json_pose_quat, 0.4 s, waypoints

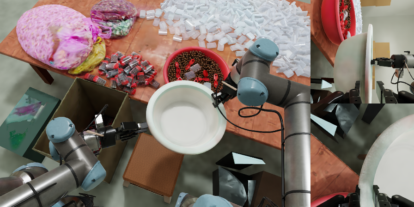R 450 -268 238, -8 16 -98, -43 88 18, 24. L 323 22 244, 37 -92 -15, 6 -13 99, 32. Camera 51 -22 1014, 44 1 -90, 6 -100 2
{"right": {"position": [0.450, -0.268, 0.238], "rotation": [0.019, 0.226, -0.970, -0.086], "gripper": 0.024}, "left": {"position": [0.323, 0.022, 0.244], "rotation": [0.642, 0.742, 0.147, 0.122], "gripper": 0.032}}

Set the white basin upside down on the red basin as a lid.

{"right": {"position": [0.449, -0.268, 0.238], "gripper": 0.000}, "left": {"position": [0.335, -0.004, 0.244], "rotation": [0.643, 0.742, 0.147, 0.124]}}
